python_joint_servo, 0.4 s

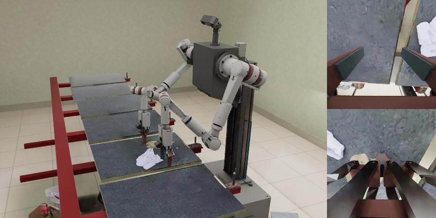R joints 145 -102 -128 -64 27 111 33, 459 5 15, 3 4 -100, 19 -98 -4, 0. L joints -114 -85 102 -112 -11 135 -20, 471 417 89, -1 2 -100, 4 -100 -2, 78. Camera 942 1678 861, -32 -88 -34, -94 34 0
right.servo_j([2.526, -1.783, -2.233, -1.123, 0.467, 1.936, 0.574])
right.gripper.move(0.000)
left.servo_j([-1.988, -1.490, 1.779, -1.953, -0.196, 2.349, -0.344])
left.gripper.move(0.078)

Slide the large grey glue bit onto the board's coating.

right.servo_j([2.591, -1.782, -2.238, -1.015, 0.487, 1.884, 0.554])
